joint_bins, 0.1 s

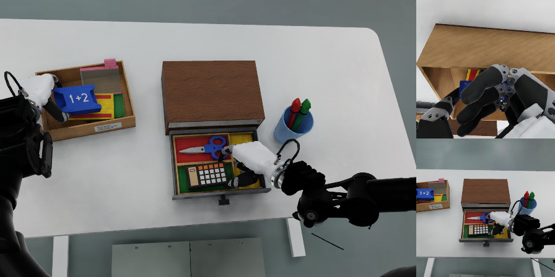R joints 80 -16 -24 95 -54 -26 -32, 366 12 57, -16 74 -65, 99 13 -9, 54, tips -45 112 187, -44 184 203, -49 123 148, -68 130 138, -87 137 128. L joints -68 36 24 -41 42 1 -4, 536 390 67, 17 -55 -82, 95 31 -1, 66, tips 35 97 188, 36 195 198, 43 125 148, 65 130 140, 85 134 133. Camera 136 203 911, 34 -17 -92, -4 -99 17

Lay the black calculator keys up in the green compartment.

128 128 128 128 128 128 128 22 128 128 128 128 128 128 128 128 128 128 128 128 128 128 128 128 127 128 129 128 128 127 57 128 128 128 128 128 128 128 128 128 128 128 128 128 128 128
